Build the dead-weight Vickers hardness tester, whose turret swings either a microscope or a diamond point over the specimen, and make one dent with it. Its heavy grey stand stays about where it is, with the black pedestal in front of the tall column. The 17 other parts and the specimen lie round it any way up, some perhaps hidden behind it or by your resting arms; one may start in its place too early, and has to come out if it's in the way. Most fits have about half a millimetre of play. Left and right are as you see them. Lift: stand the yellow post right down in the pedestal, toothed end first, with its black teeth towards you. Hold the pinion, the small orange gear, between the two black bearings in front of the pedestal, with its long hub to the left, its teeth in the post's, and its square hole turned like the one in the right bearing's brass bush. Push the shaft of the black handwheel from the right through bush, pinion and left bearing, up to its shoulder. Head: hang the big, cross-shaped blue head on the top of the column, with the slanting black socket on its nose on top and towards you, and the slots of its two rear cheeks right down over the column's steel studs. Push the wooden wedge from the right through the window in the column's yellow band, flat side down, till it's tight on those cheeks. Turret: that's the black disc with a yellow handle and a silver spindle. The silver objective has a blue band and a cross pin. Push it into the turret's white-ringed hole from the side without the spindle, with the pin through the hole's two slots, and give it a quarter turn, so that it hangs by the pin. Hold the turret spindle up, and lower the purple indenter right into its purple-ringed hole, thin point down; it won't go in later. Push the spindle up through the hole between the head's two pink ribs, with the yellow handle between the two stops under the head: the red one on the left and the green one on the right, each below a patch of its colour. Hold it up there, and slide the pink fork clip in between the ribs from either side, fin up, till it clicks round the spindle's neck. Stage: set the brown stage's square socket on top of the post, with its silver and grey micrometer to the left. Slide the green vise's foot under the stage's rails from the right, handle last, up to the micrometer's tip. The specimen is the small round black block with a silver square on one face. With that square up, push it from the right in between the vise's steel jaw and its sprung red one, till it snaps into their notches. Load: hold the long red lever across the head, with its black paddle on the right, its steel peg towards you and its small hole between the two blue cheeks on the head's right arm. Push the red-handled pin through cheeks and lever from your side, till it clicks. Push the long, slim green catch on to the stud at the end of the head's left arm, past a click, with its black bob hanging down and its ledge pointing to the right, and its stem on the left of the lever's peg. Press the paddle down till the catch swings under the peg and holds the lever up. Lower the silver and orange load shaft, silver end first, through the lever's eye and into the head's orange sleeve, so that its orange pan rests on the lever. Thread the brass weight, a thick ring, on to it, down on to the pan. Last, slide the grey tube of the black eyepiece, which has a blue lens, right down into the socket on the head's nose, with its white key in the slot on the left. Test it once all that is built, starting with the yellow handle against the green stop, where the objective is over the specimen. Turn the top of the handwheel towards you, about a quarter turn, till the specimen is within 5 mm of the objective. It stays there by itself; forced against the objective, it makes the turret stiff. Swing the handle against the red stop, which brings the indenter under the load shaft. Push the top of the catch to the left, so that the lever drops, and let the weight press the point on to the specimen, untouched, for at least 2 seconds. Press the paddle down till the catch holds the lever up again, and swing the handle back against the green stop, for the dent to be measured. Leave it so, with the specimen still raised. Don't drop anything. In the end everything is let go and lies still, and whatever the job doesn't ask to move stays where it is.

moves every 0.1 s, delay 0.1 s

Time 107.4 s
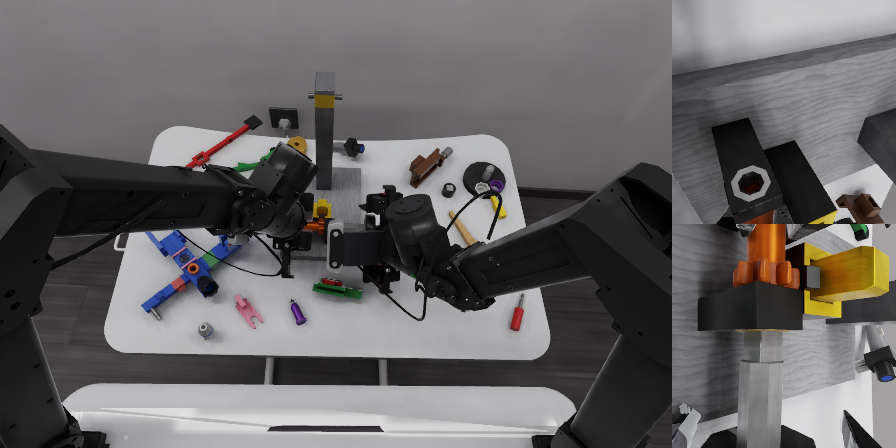C562 R512663338460566563501431572070 L490662337527589537502461592017

R503502501
R502501500
R502501500
R504498496
R506494493
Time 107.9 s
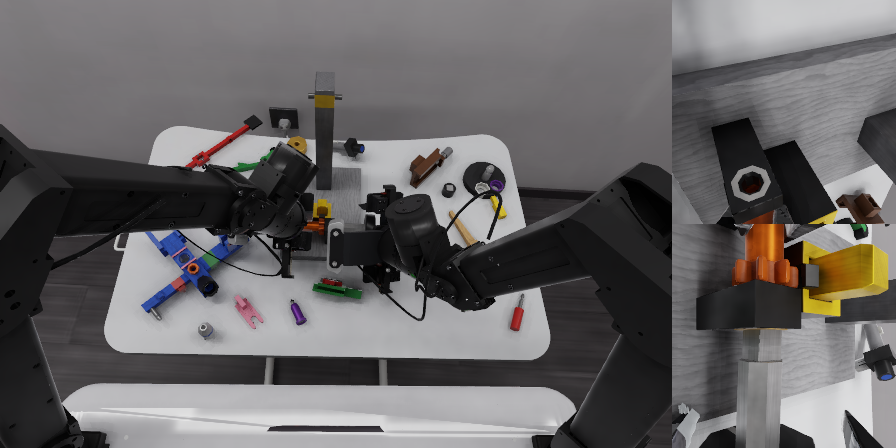C562 R513663337460566563501431573071 L490662337527589537502461592017

R508488488
R510485485
R511484483
R511485483
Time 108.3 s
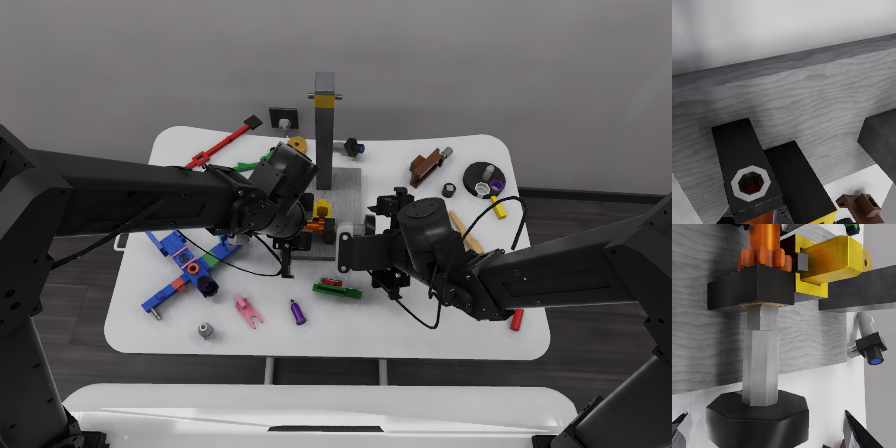C562 R516657333461566564502431572071 L490662337527589537502461592017

R508485480497495506485
R506484477495491512485
R501490484493488517475
R497496492493487518483
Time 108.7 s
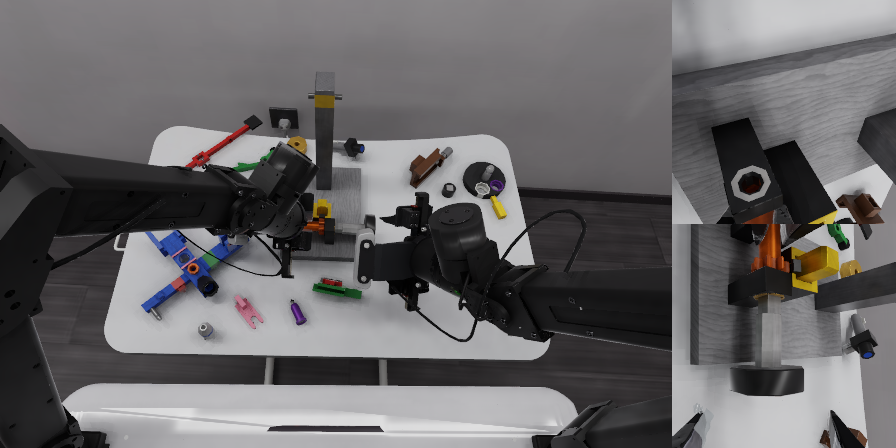C562 R519651326448563558505435576049 L490662337527589537502461592017

R495502502494486518475
R494503507495486519483
R496505512496486520476
R497505515497486520484
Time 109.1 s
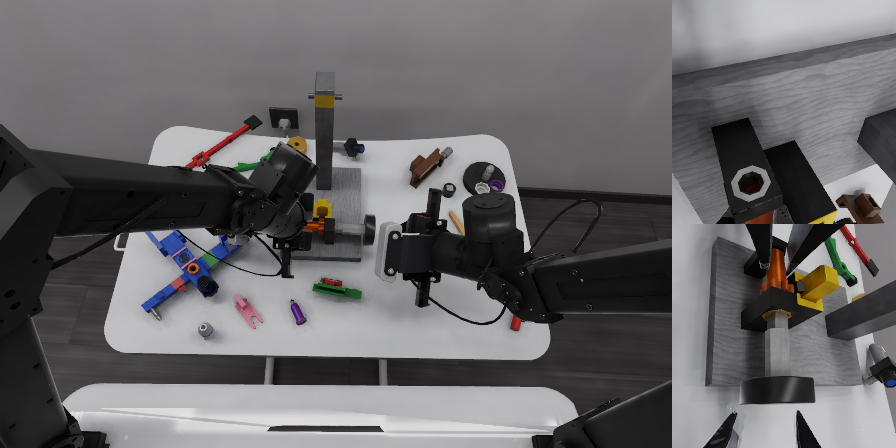C562 R520654329428553544509444582018 L490662337527589537502461592017

R497502509499490513491
R499502505500491511500
R501505505500491511500
R503507505499492512500
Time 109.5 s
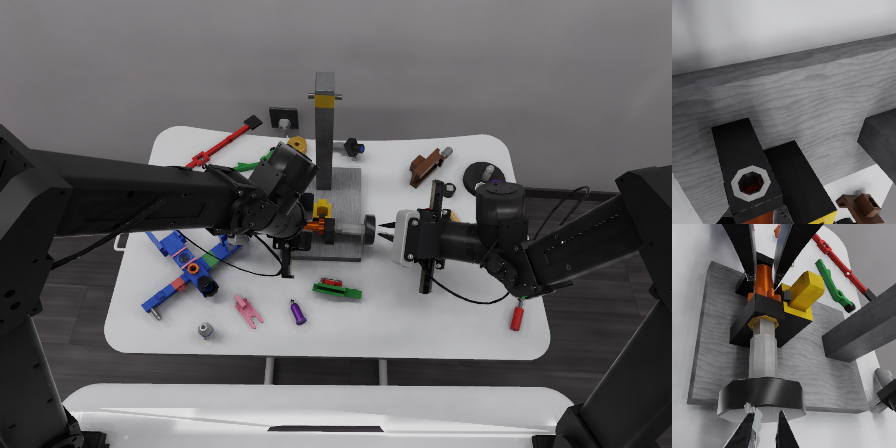C562 R520657333416542535510448585009 L490662337527589537502461592017

R501503503500493509500
R498502501500494508500
R496503501499494507500
R496505500498494508500
